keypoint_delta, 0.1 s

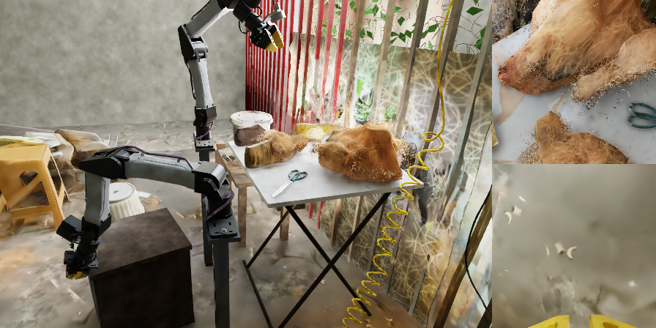R -569 815 908, -49 87 7, 79 40 47, 9. L 110 111 1276, 73 65 -23, -33 4 -94, 94. Camera 1191, 0 40 91, 100 -1 0

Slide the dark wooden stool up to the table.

R512501504514509500524508504 L500500500498501496501500504
